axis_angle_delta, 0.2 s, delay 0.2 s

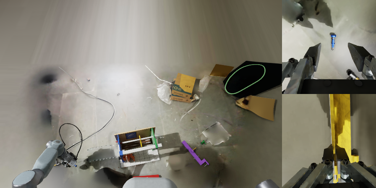R 119 -791 27, 22 -29 -93, -95 16 -28, 5. L 310 538 75, -10 -6 -99, -86 51 6, 49. Camera 41 14 1564, 50 2 -87, 1 -100 -2

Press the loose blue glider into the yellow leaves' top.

right position: 0.1 0.0 0.0; gripper: 0.0
left position: -0.3 -0.3 -2.6; rotation: 0.34 0.06 -0.94 2.4; gripper: 3.4
